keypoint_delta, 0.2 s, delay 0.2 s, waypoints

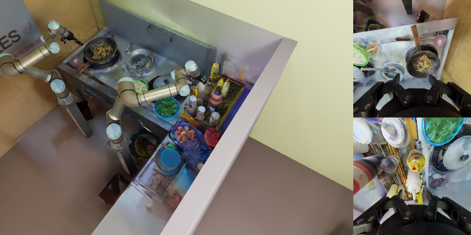R 196 1577 1336, 32 89 32, -71 0 71, 73. L -877 1568 1775, 32 88 35, -75 0 66, 88. Camera 1998, 0 85 53, 100 0 0

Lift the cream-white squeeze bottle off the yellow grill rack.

R516543516497500504504500497
